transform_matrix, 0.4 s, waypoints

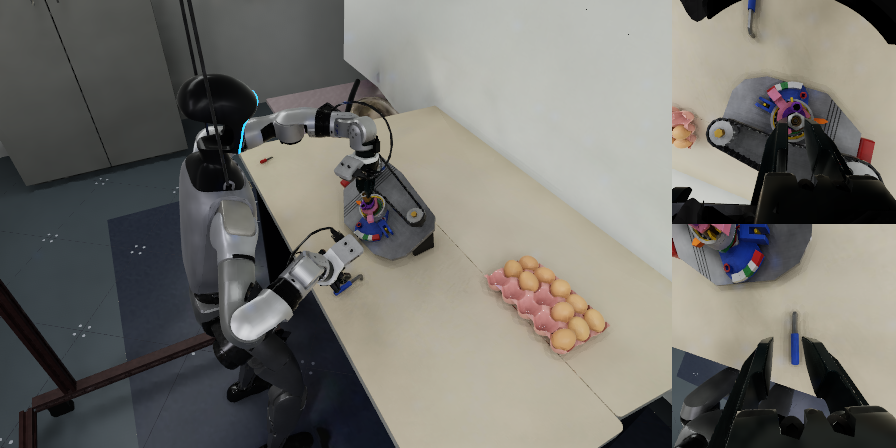R 215 -154 69, 60 38 -70, 28 -92 -26, 30. L 340 3 146, -5 -17 -98, -39 91 -14, 17. Camera -68 -805 863, 28 68 -67, 93 -38 0
right matrix: 0.747 0.280 0.603 0.215 0.036 -0.923 0.384 -0.154 0.664 -0.265 -0.699 0.069; gripper: 0.030
left matrix: -0.920 -0.389 -0.046 0.340 -0.377 0.911 -0.170 0.003 0.108 -0.139 -0.984 0.146; gripper: 0.017

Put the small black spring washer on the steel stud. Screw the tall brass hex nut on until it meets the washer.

right matrix: 0.747 0.279 0.604 0.215 0.038 -0.924 0.380 -0.155 0.664 -0.261 -0.701 0.069; gripper: 0.031
left matrix: -0.912 -0.405 -0.060 0.335 -0.391 0.905 -0.165 0.005 0.121 -0.127 -0.984 0.151; gripper: 0.000
